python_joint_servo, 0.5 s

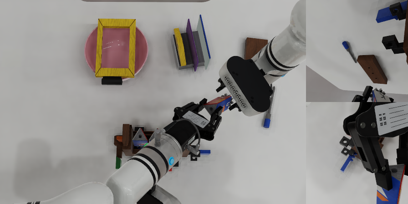R joints 67 89 -137 -38 -81 -74 74, 403 -152 140, -5 25 -97, 83 55 10, 39. L joints -36 -113 154 95 19 -44 91, 364 -104 181, 62 -60 -50, 53 79 -30, 28. Camera 165 5 950, 27 0 -96, 0 -100 0
right.servo_j([1.167, 1.550, -2.393, -0.664, -1.411, -1.292, 1.299])
right.gripper.move(0.039)
left.servo_j([-0.635, -1.967, 2.686, 1.657, 0.329, -0.768, 1.591])
left.gripper.move(0.028)

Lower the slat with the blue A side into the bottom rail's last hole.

right.servo_j([1.189, 1.451, -2.373, -0.740, -1.380, -1.371, 1.332])
right.gripper.move(0.038)
left.servo_j([-0.766, -1.871, 2.664, 1.776, 0.097, -0.888, 1.677])
left.gripper.move(0.000)
